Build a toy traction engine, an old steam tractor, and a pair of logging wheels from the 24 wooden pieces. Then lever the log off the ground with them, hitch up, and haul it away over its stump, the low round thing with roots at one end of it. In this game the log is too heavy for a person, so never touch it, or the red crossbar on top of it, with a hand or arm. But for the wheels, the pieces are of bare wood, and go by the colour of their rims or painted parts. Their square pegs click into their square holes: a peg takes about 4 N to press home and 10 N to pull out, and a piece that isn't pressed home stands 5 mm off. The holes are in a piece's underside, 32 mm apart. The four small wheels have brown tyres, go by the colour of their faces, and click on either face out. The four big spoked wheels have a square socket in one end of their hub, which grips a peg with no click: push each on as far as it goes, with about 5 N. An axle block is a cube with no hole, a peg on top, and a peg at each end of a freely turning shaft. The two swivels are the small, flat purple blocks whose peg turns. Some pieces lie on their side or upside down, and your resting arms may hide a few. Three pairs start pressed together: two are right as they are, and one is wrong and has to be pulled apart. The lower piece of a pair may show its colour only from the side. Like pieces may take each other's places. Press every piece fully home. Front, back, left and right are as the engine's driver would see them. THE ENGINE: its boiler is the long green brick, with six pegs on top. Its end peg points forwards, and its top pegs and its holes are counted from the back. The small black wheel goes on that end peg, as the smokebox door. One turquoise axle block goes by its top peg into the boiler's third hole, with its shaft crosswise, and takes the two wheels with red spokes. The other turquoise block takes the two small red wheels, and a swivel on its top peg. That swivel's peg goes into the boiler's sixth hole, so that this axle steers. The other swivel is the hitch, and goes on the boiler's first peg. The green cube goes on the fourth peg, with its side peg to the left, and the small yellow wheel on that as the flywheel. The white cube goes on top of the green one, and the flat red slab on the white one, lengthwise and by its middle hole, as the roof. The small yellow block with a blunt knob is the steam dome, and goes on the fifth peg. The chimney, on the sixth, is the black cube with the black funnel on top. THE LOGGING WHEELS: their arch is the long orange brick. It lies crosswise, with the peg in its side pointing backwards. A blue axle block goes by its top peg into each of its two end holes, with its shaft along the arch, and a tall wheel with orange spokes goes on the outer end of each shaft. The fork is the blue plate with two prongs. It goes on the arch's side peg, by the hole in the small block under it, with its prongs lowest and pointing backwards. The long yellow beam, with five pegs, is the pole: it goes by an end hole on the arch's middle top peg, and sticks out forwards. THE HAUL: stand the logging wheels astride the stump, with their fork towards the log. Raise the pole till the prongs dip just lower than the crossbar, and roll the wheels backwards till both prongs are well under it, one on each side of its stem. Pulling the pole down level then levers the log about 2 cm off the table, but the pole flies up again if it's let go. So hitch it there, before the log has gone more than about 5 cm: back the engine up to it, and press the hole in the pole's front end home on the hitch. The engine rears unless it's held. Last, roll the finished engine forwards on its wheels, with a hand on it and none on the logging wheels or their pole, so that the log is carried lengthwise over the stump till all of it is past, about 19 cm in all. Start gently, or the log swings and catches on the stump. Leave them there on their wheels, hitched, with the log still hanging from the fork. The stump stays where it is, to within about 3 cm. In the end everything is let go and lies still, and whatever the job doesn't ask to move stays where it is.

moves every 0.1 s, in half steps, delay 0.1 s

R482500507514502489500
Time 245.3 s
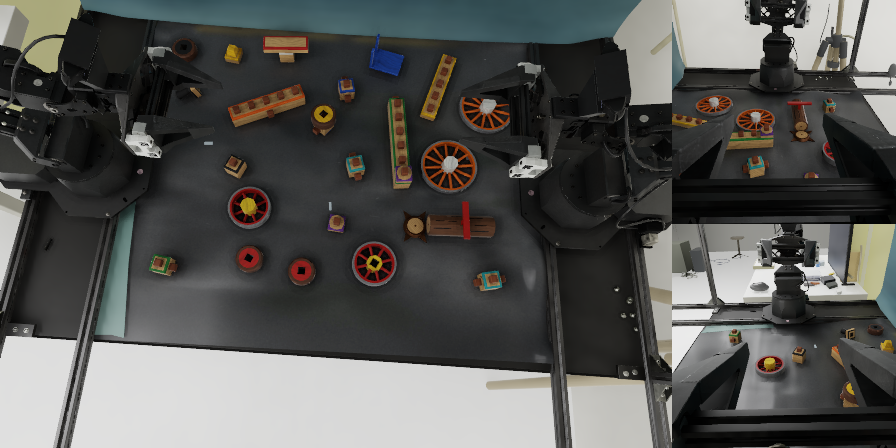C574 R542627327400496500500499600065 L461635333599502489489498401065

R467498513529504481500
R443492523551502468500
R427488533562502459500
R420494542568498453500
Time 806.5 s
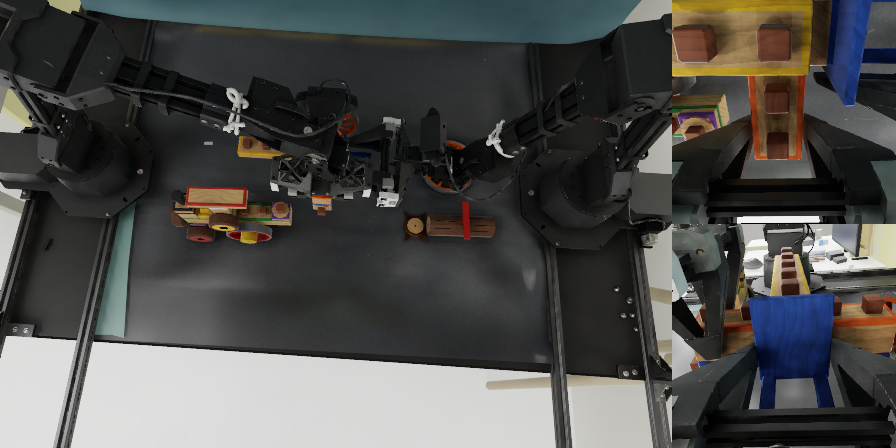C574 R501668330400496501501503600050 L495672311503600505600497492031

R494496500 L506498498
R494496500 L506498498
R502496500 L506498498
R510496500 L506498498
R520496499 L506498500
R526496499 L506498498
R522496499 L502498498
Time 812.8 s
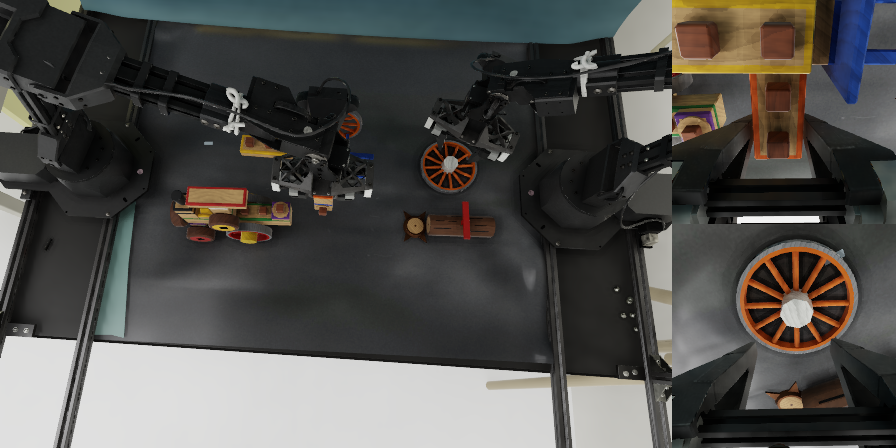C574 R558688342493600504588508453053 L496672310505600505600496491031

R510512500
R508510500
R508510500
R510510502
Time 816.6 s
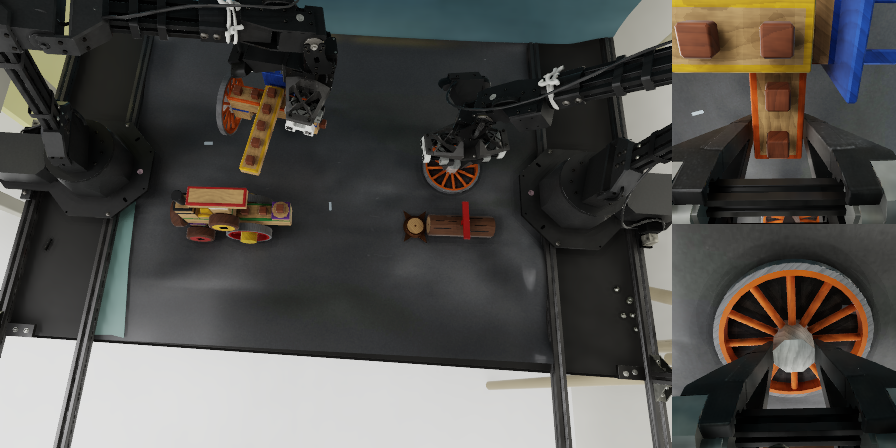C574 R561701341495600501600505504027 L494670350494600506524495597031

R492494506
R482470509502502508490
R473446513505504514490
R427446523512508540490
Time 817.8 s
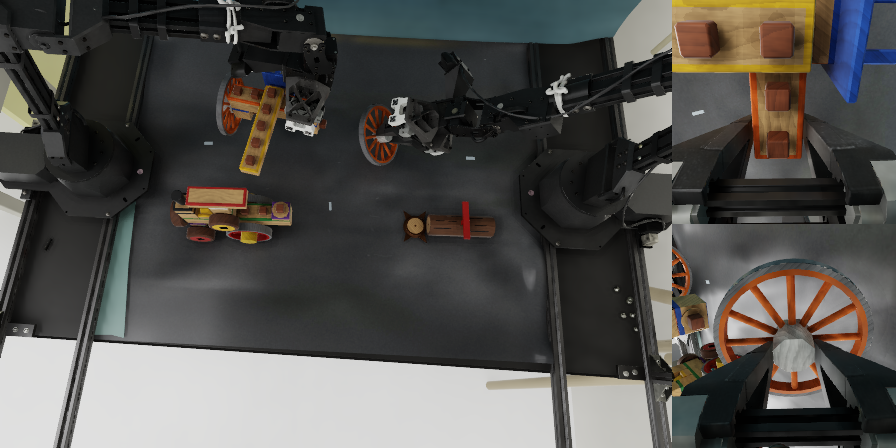C574 R518678350417549524550586497027 L494670350494600506524495597031

R438404495506502590490
R454446494506500580490
R464488494503498570490
R478530495502498544490
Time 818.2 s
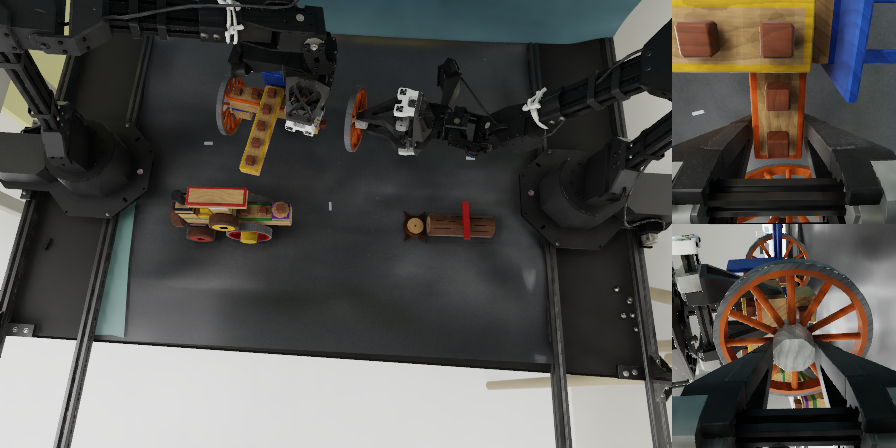C574 R509667349404504526504600498027 L494670350494600506524495597031

R486546499503500524490
R490528500502500510490
R494508500502500506490
R494494500
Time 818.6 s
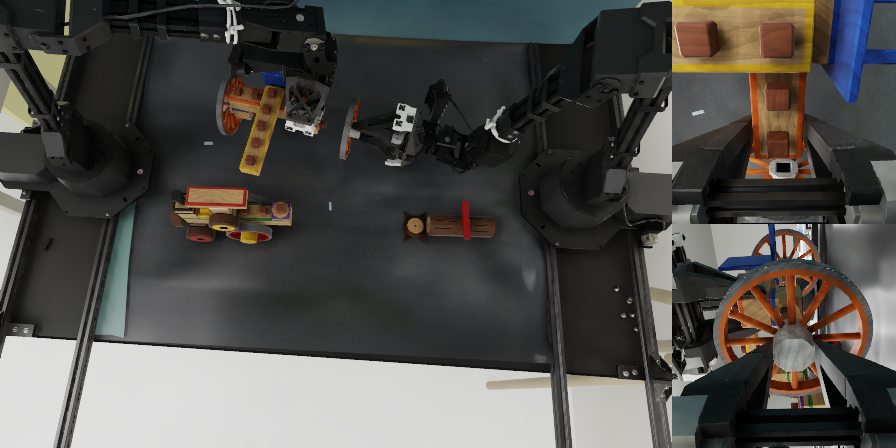C574 R508674349403496526496600499027 L494670350494600506524495597031

R496492502
R496492502
R496492500
R496494502
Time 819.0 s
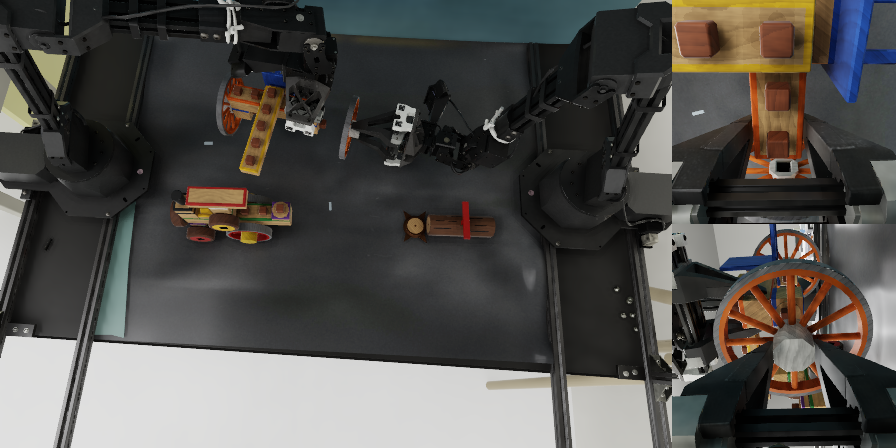C574 R508673349404495526494600499027 L494670350494600506524495597031

hold
hold
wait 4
R484500503498498496490
R468498505494498494490
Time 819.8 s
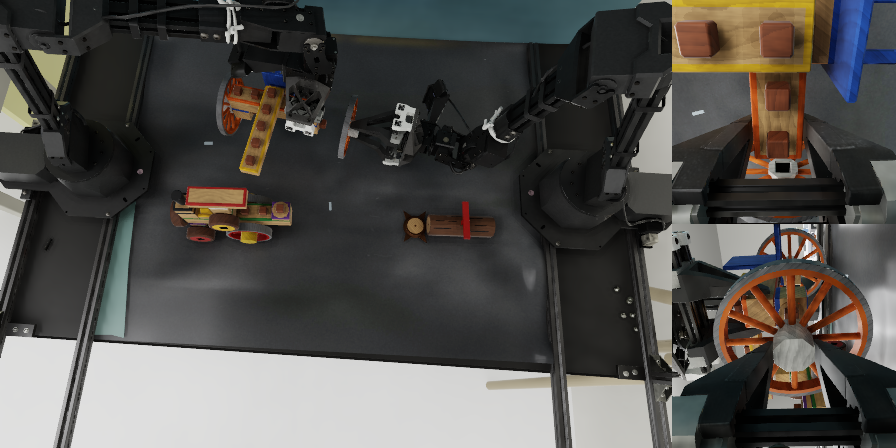C574 R507673349403495525494600499027 L494670350494600506524495597031

R464496506496498496490
R470492507
R478492509
R480496507
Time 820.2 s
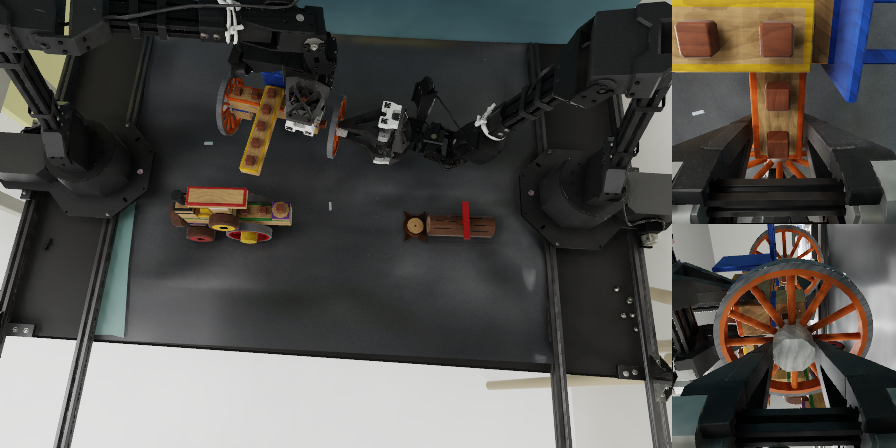C574 R501673349403497524496600498027 L494670350494600506524495597031

R488500507
R494498504
R498498504
hold
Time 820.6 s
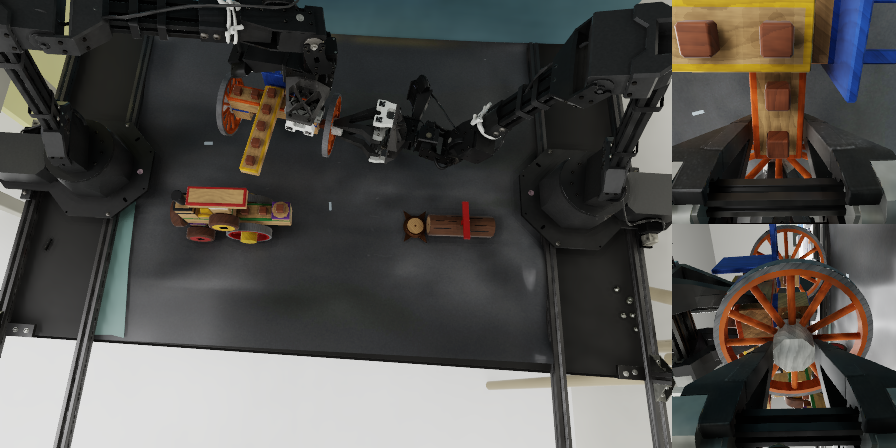C574 R500673350403497524496600498027 L494670350494600506524495597031

R498498504
R498498504
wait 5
R500500498
R498500498
R496498498
R494500498
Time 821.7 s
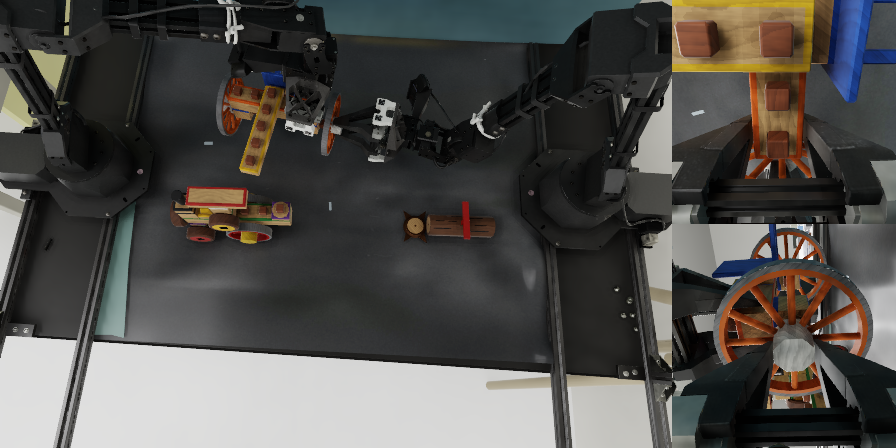C574 R499672350403497525496600497027 L494670350494600506524495597031

R494502498
R496502498
R496504498
R496504498
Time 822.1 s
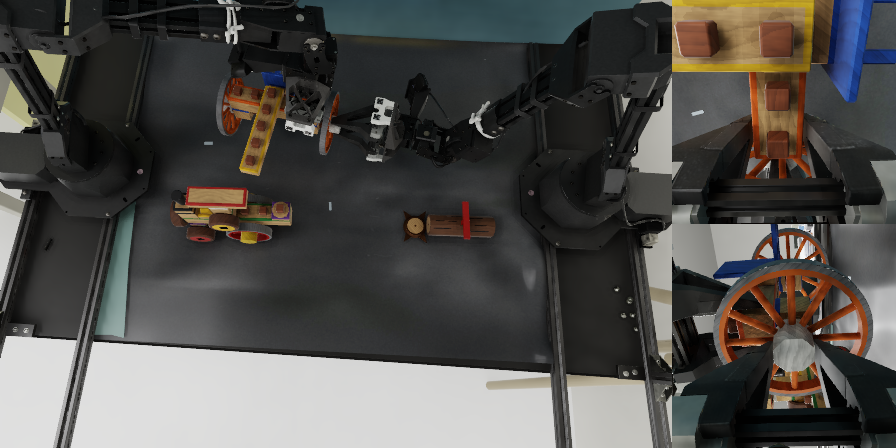C574 R499672351403496525496600498027 L494670350494600507524495597031

R494504498
R492504498
R492500496
R490500498
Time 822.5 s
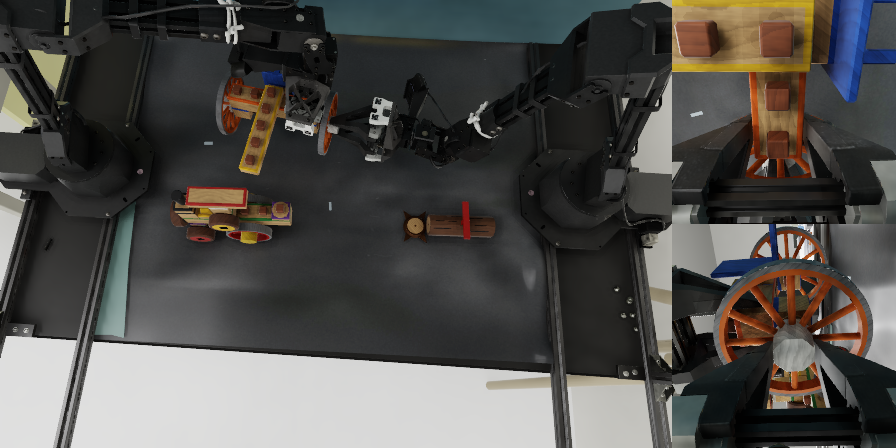C574 R498672351403497524496600498027 L494670350493600507524495597031

R492502498
R494500500
hold
hold
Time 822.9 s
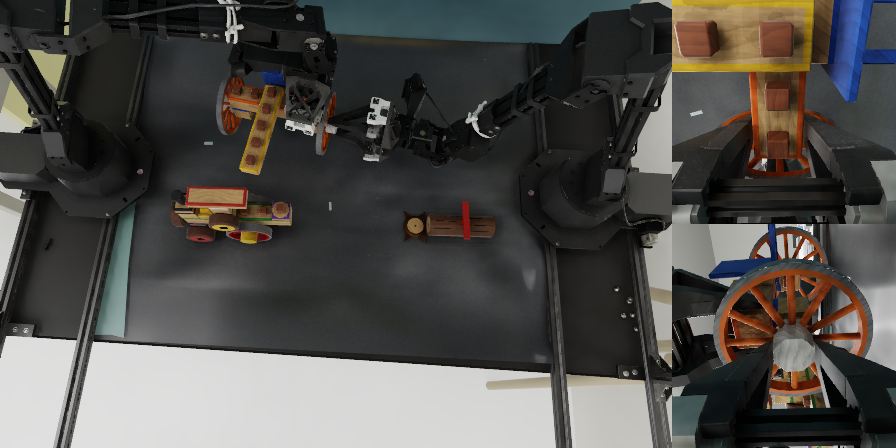C574 R497673351403497524496600498027 L494670350494600507524495597031

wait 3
R494500500
R488500503
R486500505
R484500505
R484500503
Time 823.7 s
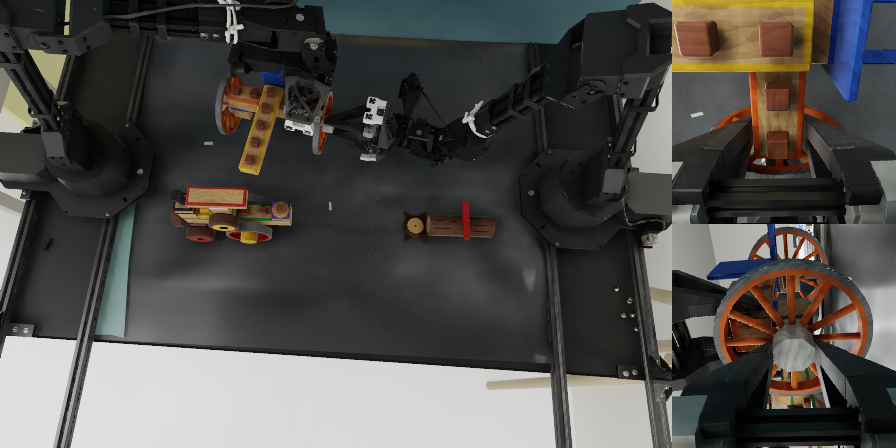C574 R495673351403497524496600498027 L493670351493600507524495597031

R482500503 L504498500
R480498505 L506498500
R478498505 L510498496
R482496503 L512494495500502494490
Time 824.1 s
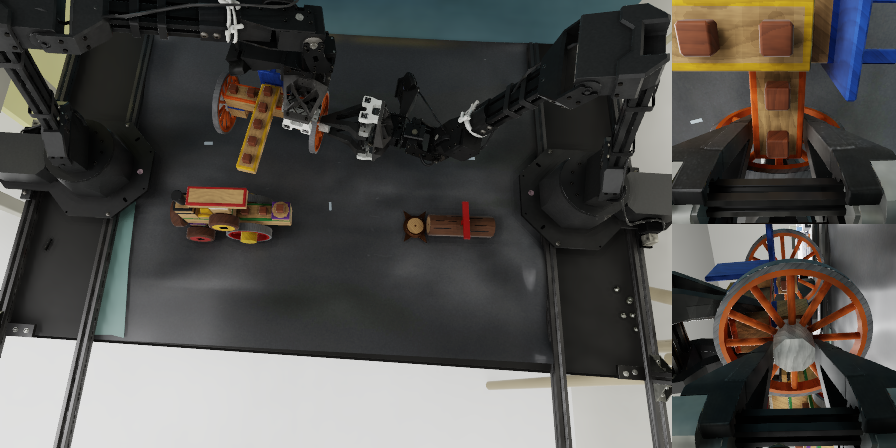C574 R493673352403497525497600497028 L492671352490599507523496597031

R486492501 L516496493500502492490
R490494498 L518494491500502492490
R490492498 L518494489500502492490
R498490496 L520494489500502492490
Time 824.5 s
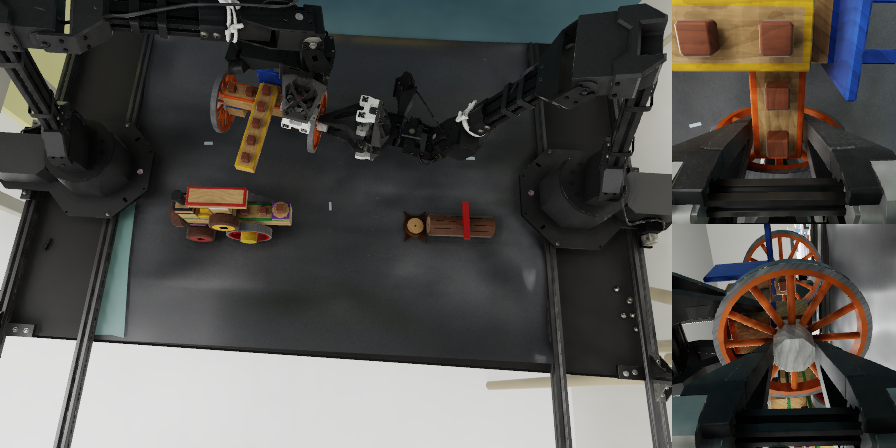C574 R493674352403498525497600497028 L491671352490599507523496597031

R508490494 L520492489500502492490
R516492491 L518494491500502492490
R522492489 L518494489500502492490
R518492491 L514494491500502494490
R512492493 L508492494
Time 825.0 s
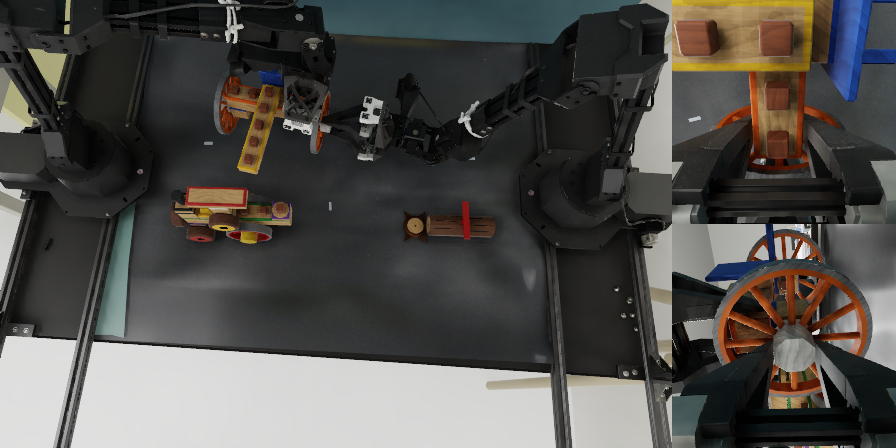C574 R495674352403497525496600497028 L493671351493600507524495597031

R506492496 L504494498
R506492498 L502496498
R506494496 L504496496
R506494498 L502498498
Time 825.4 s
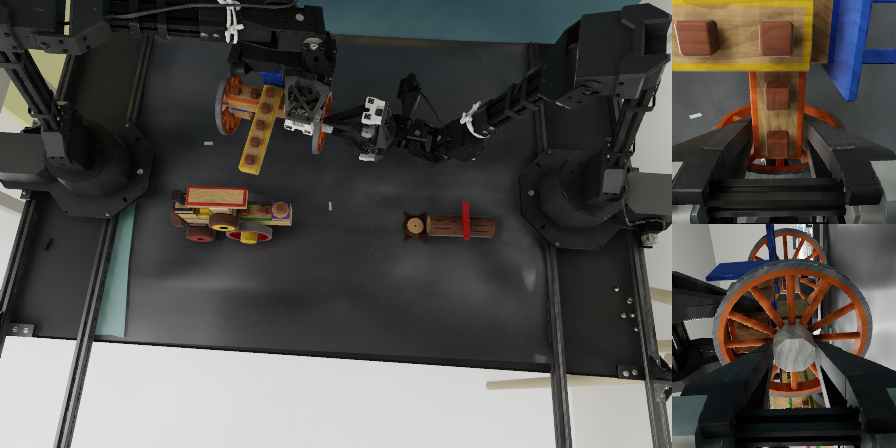C574 R495673351403497525496600497028 L494671351494600507524495597031

R502496498
hold
hold
hold
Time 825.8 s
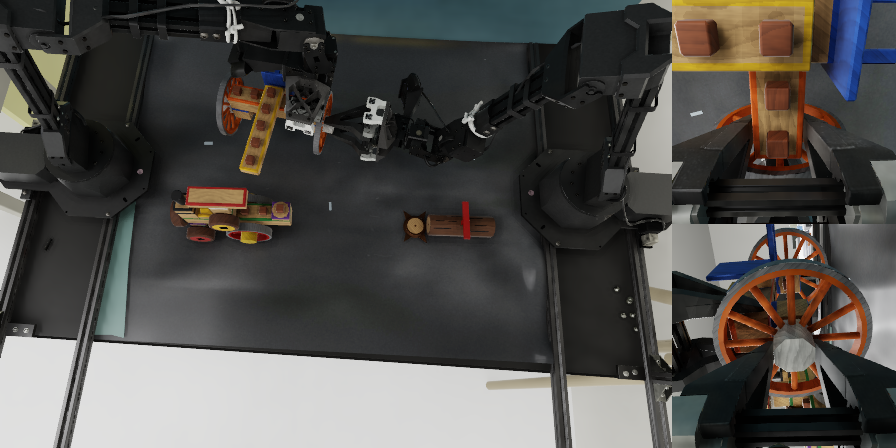C574 R496673351403497525496600497028 L494670350494600506524495597031

R502498500500500500514
R500498500500500500514
R500498500500500500512
L498502506
L496502506
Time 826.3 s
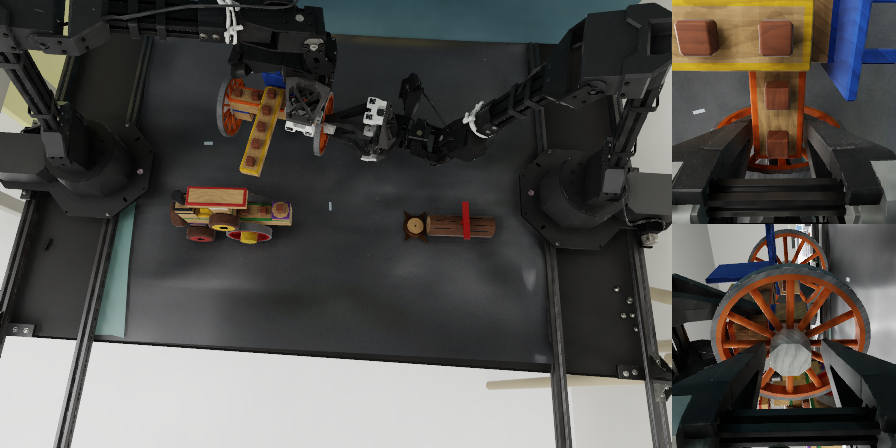C574 R496673351403497525497600497040 L494670350495600506524495597031

L496502504
L498502506
L498502504
L498502504
R520498495 L500502504
R542498490
R554502488
R556508488
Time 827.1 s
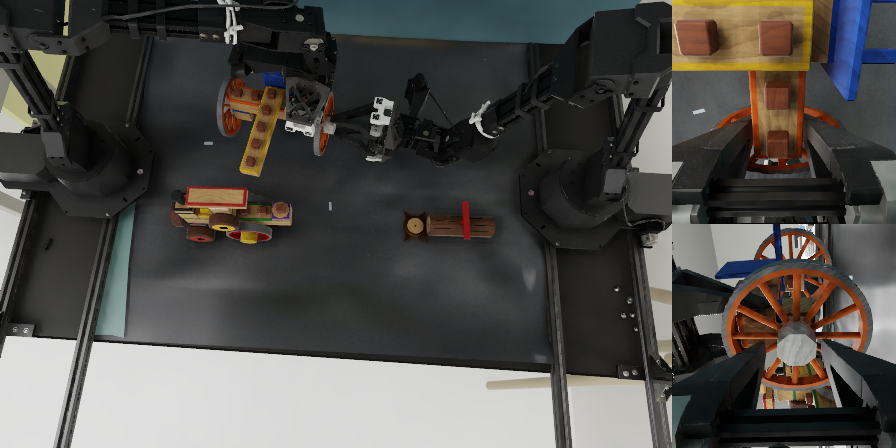C574 R501671350403496525495600498040 L494670350495600506524495597031

R536506490
R520510495
R508508498
R506510498
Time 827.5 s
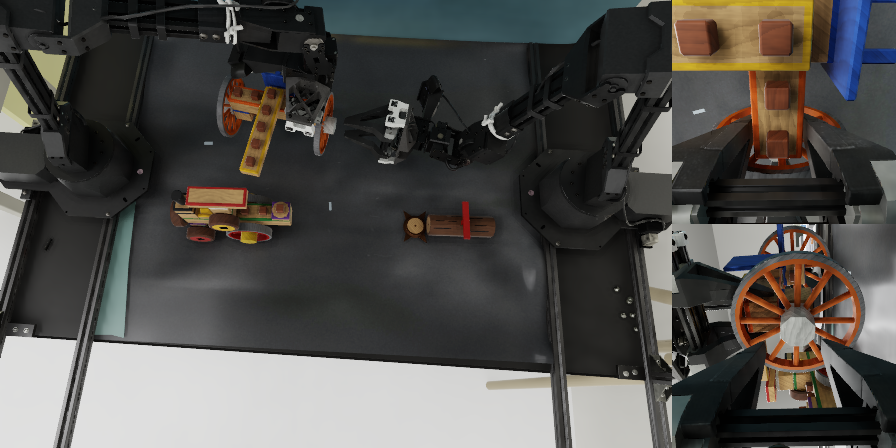C574 R505671349403496525495600498040 L494670350495600506524495597031

R506510498
R506510498
R504508498
R502508500
R502506500
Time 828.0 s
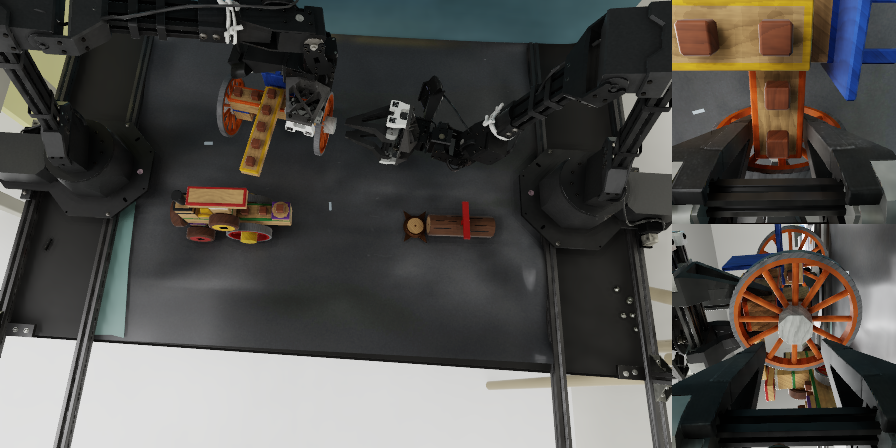C574 R505672349403496524496600497040 L494670350494600506524495597031

R502506500
R500506500
R500506500
R500506500
R500506500
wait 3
